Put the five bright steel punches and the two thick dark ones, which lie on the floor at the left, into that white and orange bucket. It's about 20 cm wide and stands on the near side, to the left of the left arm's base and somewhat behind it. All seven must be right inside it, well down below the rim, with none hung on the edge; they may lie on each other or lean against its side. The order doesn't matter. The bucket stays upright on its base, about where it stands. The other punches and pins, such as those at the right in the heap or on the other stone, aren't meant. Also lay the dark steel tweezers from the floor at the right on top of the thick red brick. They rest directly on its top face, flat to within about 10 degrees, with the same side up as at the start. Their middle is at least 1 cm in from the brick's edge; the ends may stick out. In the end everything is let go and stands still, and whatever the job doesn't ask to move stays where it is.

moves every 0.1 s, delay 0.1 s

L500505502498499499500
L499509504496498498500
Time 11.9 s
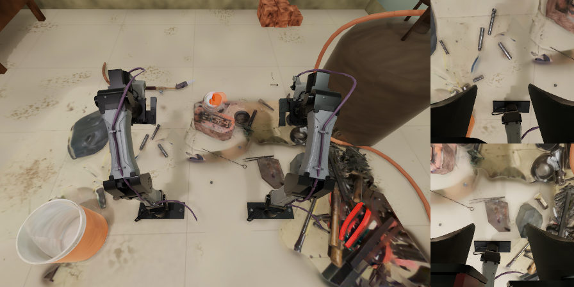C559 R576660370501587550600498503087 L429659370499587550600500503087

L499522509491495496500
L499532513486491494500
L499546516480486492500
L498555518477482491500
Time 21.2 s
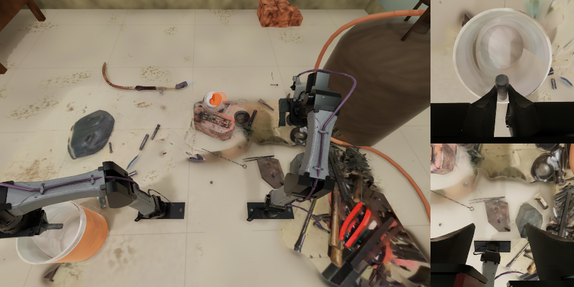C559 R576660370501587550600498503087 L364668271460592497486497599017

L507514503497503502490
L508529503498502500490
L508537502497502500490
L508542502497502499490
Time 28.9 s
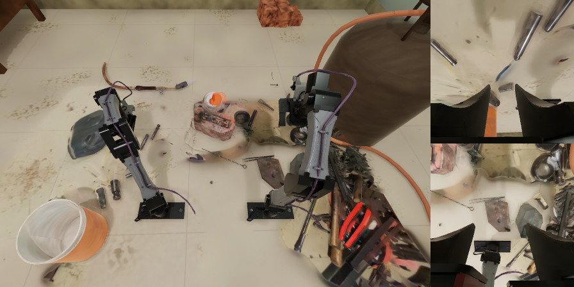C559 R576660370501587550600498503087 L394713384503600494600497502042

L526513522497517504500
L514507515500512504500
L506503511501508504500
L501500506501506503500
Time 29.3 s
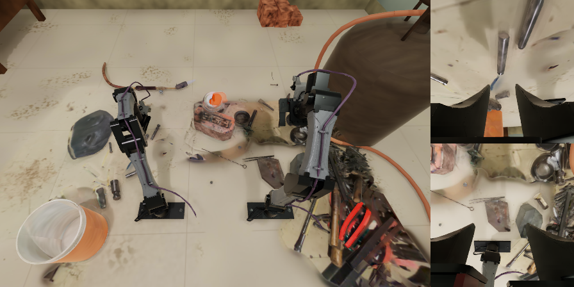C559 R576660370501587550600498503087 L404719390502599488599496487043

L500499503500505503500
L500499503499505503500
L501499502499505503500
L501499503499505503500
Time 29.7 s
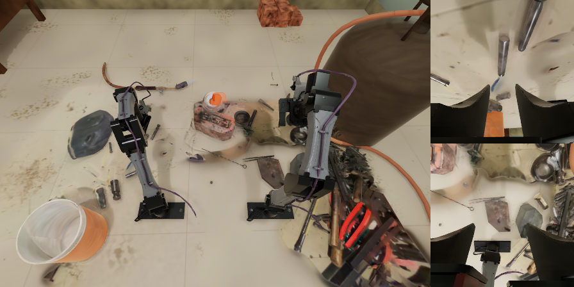C559 R576660370501587550600498503087 L404719390502599489599497487043

L501498503500505503500
L501497503500505502500
L501497503500505502500
L502497503500505502500
L502497503500505502500
L501497503500504502500
L501497503500504502500
L502497503500504502500
L501497503500504502500
L501497503500504502500
L501497503500504502500
L501497503500504502500
L502497503500504502500
L501497504500504502500
L501497504501503502500
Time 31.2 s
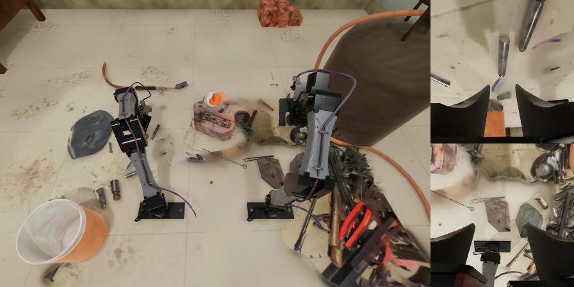C559 R576660370501587550600498503087 L404720390501599488599497485043

L499497504501503502500
L499496503501502502500
L499496503
L500496503
L500496503
L501501502501502502500
L501506501501503501500
L502518498500504501500
L504527494500506501500
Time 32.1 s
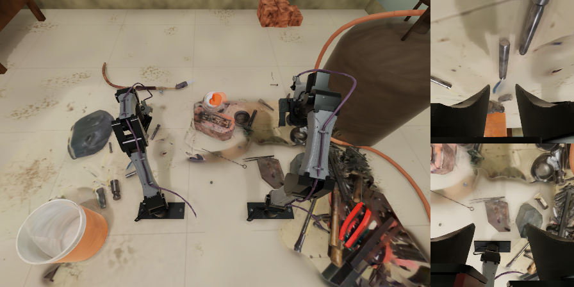C559 R576660370501587550600498503087 L404722391500599489599498484043

L505529493500506501500
L505524492500505501500
L503515496501504501500
L501511498501503501500
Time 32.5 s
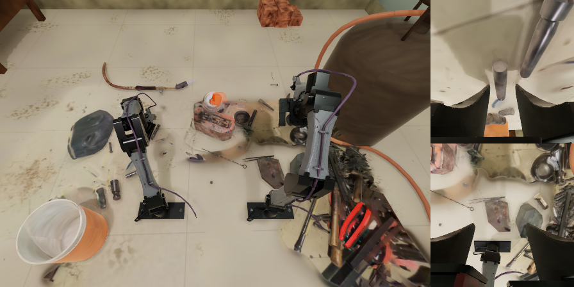C559 R576660370501587550600498503087 L405734389500599487598498480043

L500510498
L500513498
L500513498500502500460
L500512498500502500460
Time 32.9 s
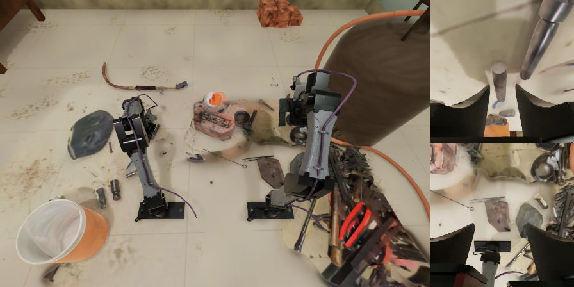C559 R576660370501587550600498503087 L405735389498599489598500479034

L501512497499502499475
L500512496498502500483
L500512496498501500483
L500512496498501500483
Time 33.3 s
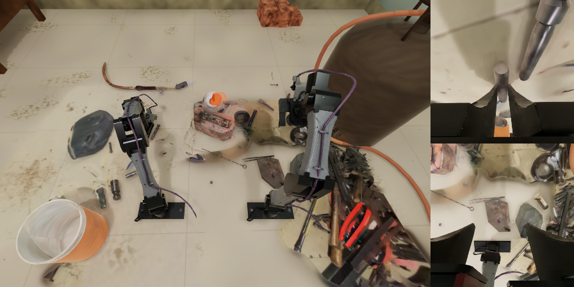C559 R576660370501587550600498503087 L405735390499599490598499479017

L500511496
L500512496
L500512496
L500511496
L500511496
L500512496
L500512496
L500512496
L500507496
L500502497
L498490497
L495478498499500500490
L485462499502497501490
L475449504508493502490
L460442498512487503490
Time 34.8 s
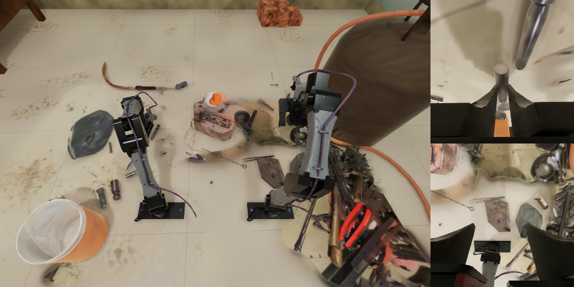C559 R576660370501587550600498503087 L405730387500599485598497480017

L449437490514482504490
L441432481517478506490
L439428476520476508490
L442428469521474509490
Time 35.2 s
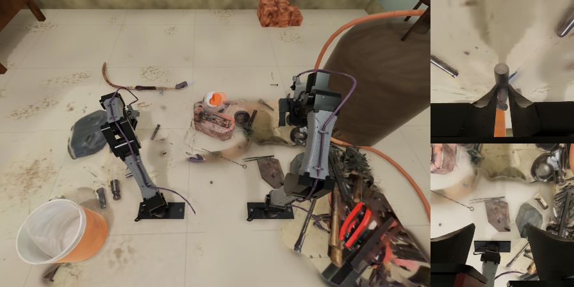C559 R576660370501587550600498503087 L388719382500600491600500498017

L446429463520473509490
L451431458519473509490
L455432455518473510490
L461432450518473511490
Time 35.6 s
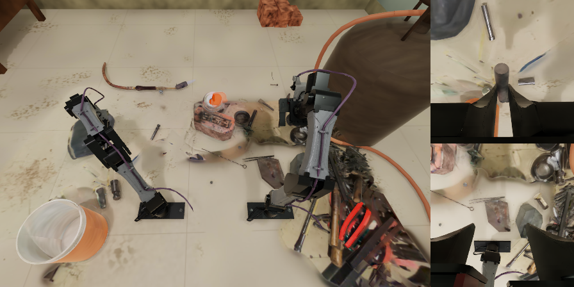C559 R576660370501587550600498503087 L369703368493600504596506527017

L465432446517473512490
L471431442517473513490
L476431440516474514490
L483431438516474516490
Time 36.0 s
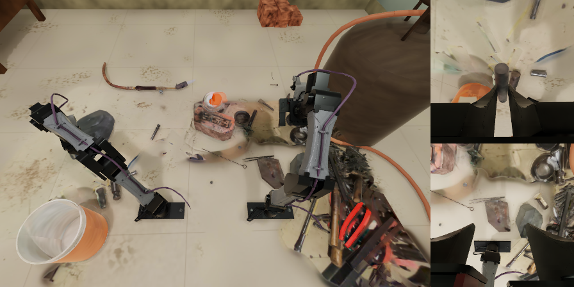C559 R576660370501587550600498503087 L356689348483598511583509555017

L488432436515474516490
L495437433513473515490
L500443431512472514490
L507453429510471512490
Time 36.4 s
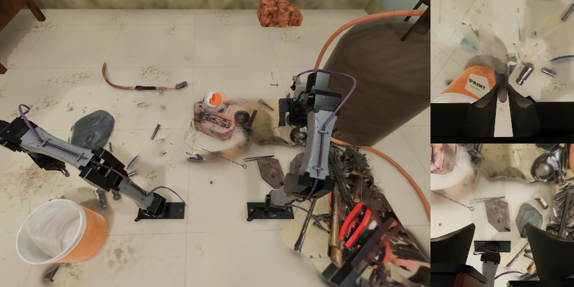C559 R576660370501587550600498503087 L350675324469594512562510578017

L512460428509470511490
L520469427509469508490
L526479427508468505490
L532491433508469502490
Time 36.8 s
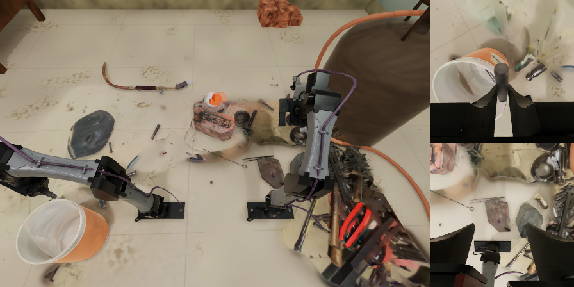C559 R576660370501587550600498503087 L352667298459591505531509595017

L534499440508470501490
L531509455507475501490
L526516465506479503490
L520527481505486503490
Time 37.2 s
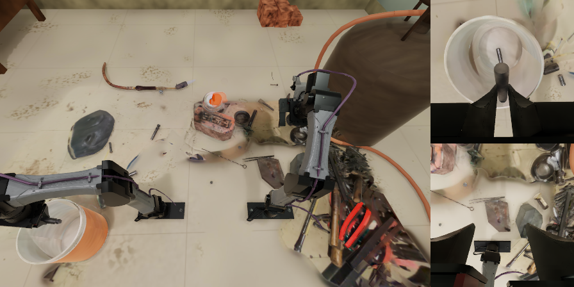C559 R576660370501587550600498503087 L361671276462593497499503600017

L516536491504491502490
L511543500503495501490
L508546504502497502490
L507546504502498502490
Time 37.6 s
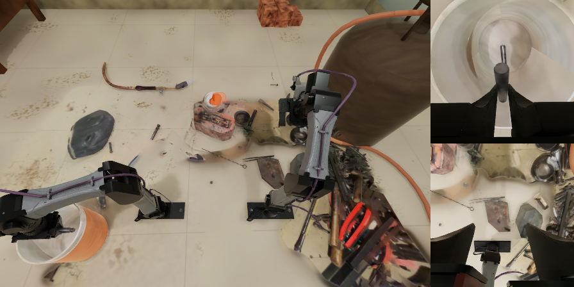C559 R576660370501587550600498503087 L364688271465594496490501599017

L507544504501498503490
L506540503501498504490
L505536503501499504490
L504530503501499504490
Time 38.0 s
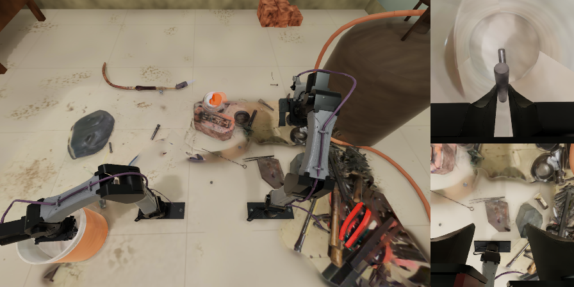C559 R576660370501587550600498503087 L366708272466594496489500599017

L503526502501499504490
L502518502501499504490
L502513502501499503490
L500507501501499503490
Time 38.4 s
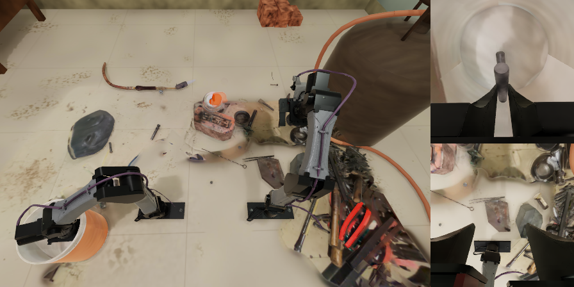C559 R576660370501587550600498503087 L367719272465594496489501599017

L500504501501499503490
L499501501501499503490
L500499501501499502490
L499497501501499502490
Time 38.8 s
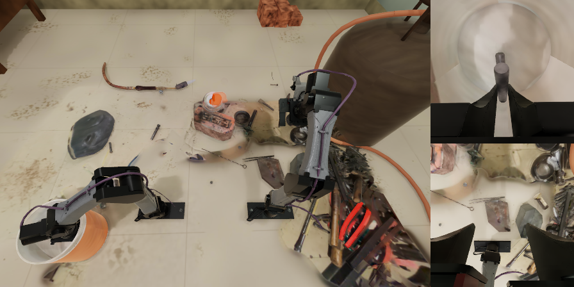C559 R576660370501587550600498503087 L367721272465593496489501599017

L499497501501499503490
L499497501501499503490
L499497501501499502490
L499496501501499502490
L499496500501499503490
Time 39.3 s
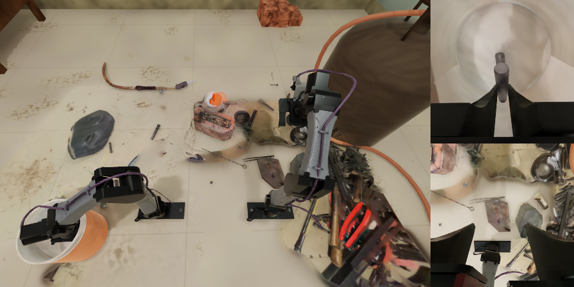C559 R576660370501587550600498503087 L367721272465593496489501599017

L498496500501499503514
L499496501501499502514
L499496501501499502512
L499496500501499503500
L499496500501499502500
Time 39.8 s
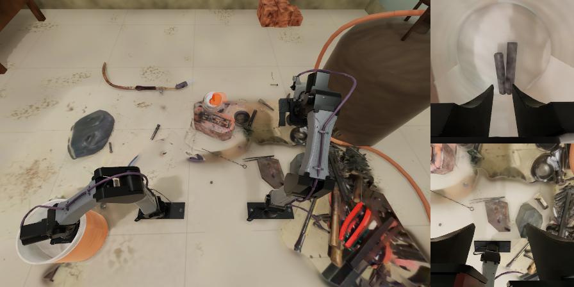C559 R576660370501587550600498503087 L367721272465593496489501599030

L499496501501499502500
L498490501501499503500
L498484500501499502500
L498468500501499503500
